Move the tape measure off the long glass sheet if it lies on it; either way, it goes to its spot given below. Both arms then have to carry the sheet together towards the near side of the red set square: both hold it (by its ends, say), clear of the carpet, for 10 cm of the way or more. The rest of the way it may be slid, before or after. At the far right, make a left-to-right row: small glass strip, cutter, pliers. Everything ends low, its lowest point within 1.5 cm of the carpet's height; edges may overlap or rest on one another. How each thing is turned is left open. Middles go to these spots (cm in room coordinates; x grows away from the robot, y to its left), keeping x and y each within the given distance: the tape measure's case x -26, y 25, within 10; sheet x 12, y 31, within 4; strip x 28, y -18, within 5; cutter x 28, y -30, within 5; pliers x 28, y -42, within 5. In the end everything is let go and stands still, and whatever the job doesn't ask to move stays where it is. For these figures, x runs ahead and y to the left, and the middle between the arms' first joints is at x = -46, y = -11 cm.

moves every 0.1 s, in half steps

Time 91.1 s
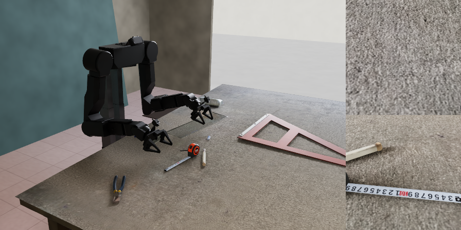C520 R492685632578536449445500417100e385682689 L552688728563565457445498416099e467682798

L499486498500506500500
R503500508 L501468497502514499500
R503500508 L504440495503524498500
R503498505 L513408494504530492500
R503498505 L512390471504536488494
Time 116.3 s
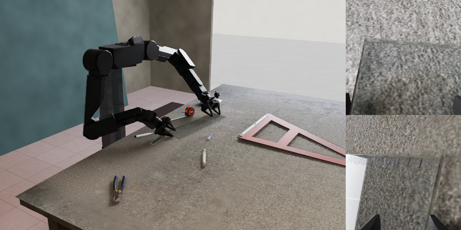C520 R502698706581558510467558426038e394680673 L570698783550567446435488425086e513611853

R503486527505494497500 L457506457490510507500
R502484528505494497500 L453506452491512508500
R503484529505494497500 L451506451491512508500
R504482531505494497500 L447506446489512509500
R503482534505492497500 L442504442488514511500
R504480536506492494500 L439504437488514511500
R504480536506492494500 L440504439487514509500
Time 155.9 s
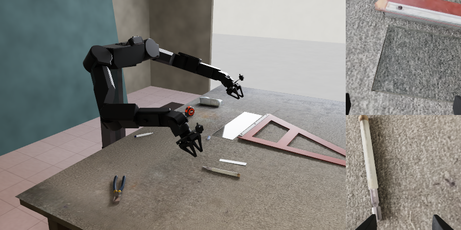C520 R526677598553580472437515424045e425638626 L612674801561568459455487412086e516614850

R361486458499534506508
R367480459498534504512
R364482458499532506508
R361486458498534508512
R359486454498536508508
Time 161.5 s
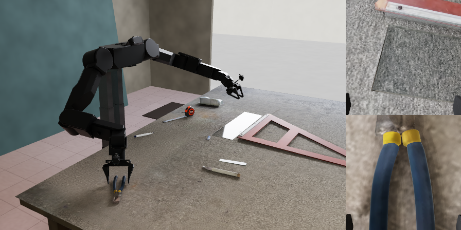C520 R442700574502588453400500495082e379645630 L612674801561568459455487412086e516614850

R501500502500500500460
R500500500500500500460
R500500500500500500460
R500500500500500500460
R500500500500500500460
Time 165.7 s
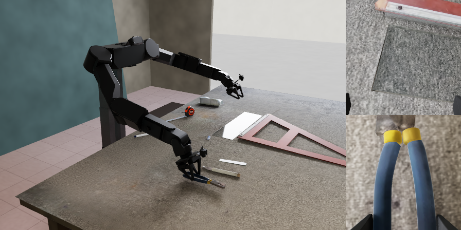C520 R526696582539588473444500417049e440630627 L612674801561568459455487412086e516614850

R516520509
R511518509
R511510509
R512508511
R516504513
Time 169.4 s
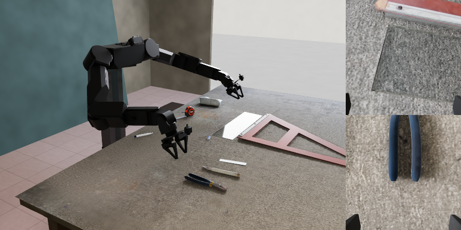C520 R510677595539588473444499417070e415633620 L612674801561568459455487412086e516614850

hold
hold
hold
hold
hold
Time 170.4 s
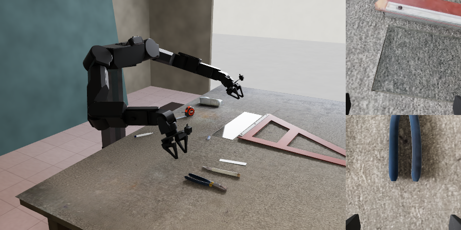C520 R510677595539588473444499417070e415633620 L612674801561568459455487412086e516614850

done
